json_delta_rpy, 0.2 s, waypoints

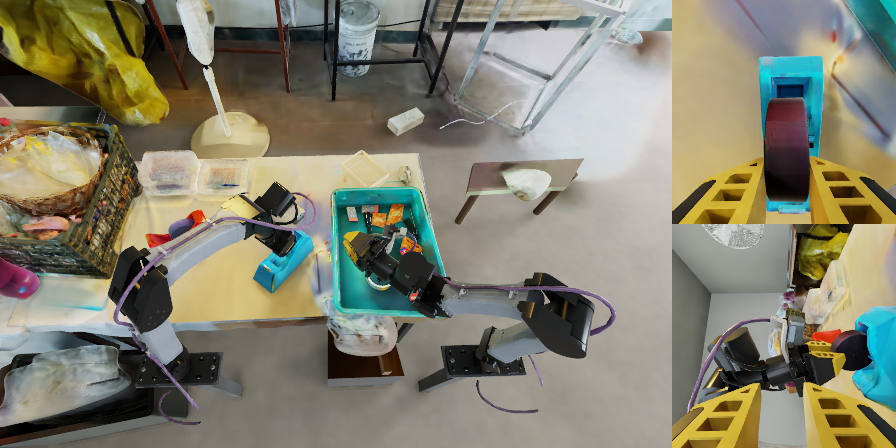R 251 -41 224, 67 74 -2, -1 -2 -100, 23. L 306 136 123, 24 -18 -95, -62 -78 -1, 22. Camera -144 17 987, 50 -3 -87, -3 -100 2

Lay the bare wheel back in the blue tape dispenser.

{"right": {"position": {"x": -0.1, "y": 0.1, "z": 0.0}}, "left": {"position": {"x": 6.1, "y": -4.6, "z": 1.1}, "rotation": {"roll": -1.0, "pitch": -1.3, "yaw": -0.4}, "grip": 0.11}}
